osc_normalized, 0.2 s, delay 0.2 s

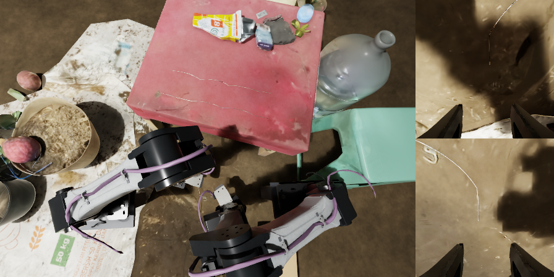R -57 -101 -246, 2 -3 -100, 50 -86 3, 38. L 89 94 -240, 2 3 -100, -94 33 -1, 39. Camera 56 1 563, 23 -3 -97, -5 -100 2

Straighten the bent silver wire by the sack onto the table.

[-0.010, 0.001, -0.071, 0.000, -0.004, 0.000, 0.13, -0.004, -0.009, -0.069, 0.000, 0.000, 0.000, 0.10]
